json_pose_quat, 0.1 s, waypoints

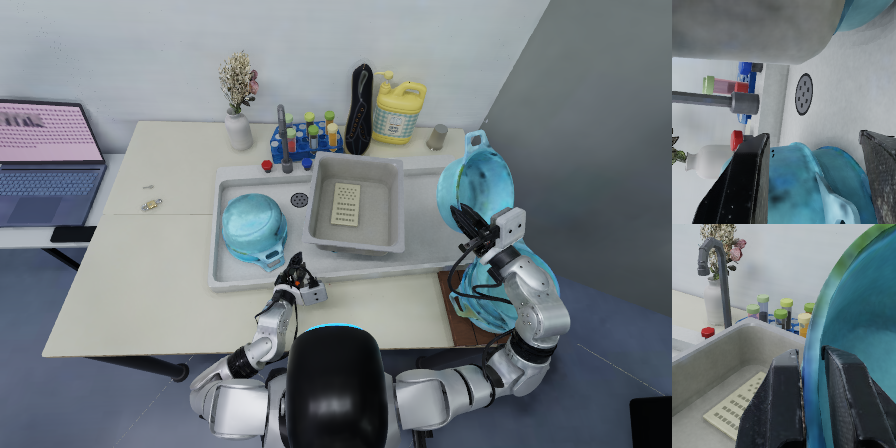R 306 -242 368, 88 47 -4, 47 -88 4, 7. L 323 58 112, 91 -31 -26, -32 -17 -93, 35. Camera -21 27 868, 51 -7 -86, -4 -100 5
{"right": {"position": [0.306, -0.242, 0.368], "rotation": [0.155, -0.696, -0.186, -0.677], "gripper": 0.007}, "left": {"position": [0.323, 0.058, 0.112], "rotation": [0.285, -0.545, 0.578, -0.537], "gripper": 0.035}}

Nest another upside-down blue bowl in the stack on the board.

{"right": {"position": [0.286, -0.277, 0.369], "rotation": [0.090, -0.726, -0.188, -0.656], "gripper": 0.000}, "left": {"position": [0.325, 0.072, 0.110], "rotation": [0.297, -0.574, 0.597, -0.476]}}
